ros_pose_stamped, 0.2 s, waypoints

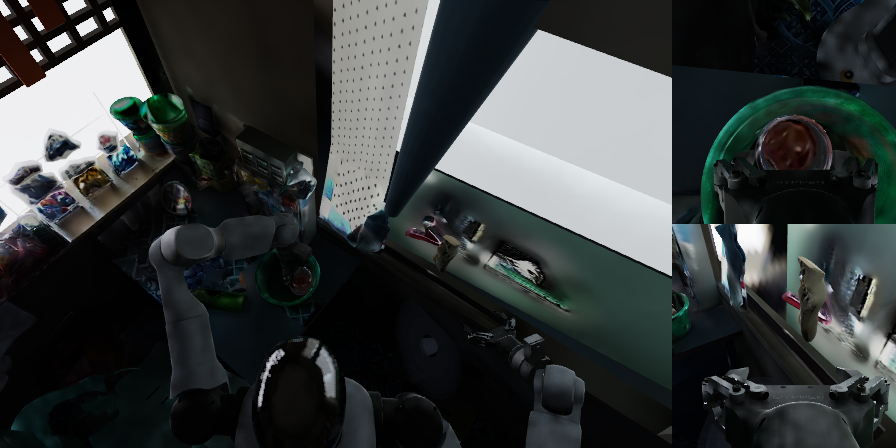R 299 -462 294, 75 31 -58, 38 -92 0, 102. L 488 83 90, -8 -15 -99, -87 49 0, 87. Camera -83 -44 1375, 53 0 -85, 4 -100 2
right_pose: {position: {x: 0.2990, y: -0.4621, z: 0.2944}, orientation: {x: -0.872, y: -0.174, z: -0.449, w: 0.088}}
right_gripper: {position: 0.1018}
left_pose: {position: {x: 0.4876, y: 0.0827, z: 0.0902}, orientation: {x: 0.501, y: -0.861, z: 0.043, w: 0.074}}
left_gripper: {position: 0.0871}

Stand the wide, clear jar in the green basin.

left_pose: {position: {x: 0.4889, y: 0.0831, z: 0.0825}, orientation: {x: 0.499, y: -0.862, z: 0.042, w: 0.073}}
left_gripper: {position: 0.0460}
